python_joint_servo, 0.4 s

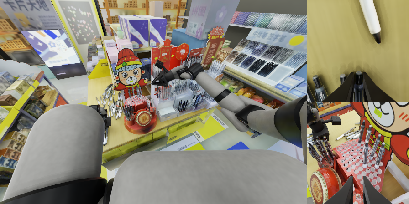R joints -34 25 -28 -102 16 36 -58, 579 46 332, 12 84 -53, 99 -15 -1, 11. L joints -3 27 10 -85 24 76 -3, 457 395 13, 15 4 -99, 21 -98 0, 10. Torso joints 709. Base. Camera 64 63 676, 71 -3 -71, -2 -100 2
right.servo_j([-0.587, 0.441, -0.495, -1.778, 0.273, 0.628, -1.009])
right.gripper.move(0.011)
left.servo_j([-0.056, 0.466, 0.179, -1.480, 0.423, 1.335, -0.045])
left.gripper.move(0.010)
torso.move(0.709)
base.move(0.000, 0.000, 0.000)

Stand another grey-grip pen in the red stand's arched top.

left.servo_j([0.052, 0.467, 0.248, -1.674, 0.446, 1.334, -0.015])
left.gripper.move(0.000)
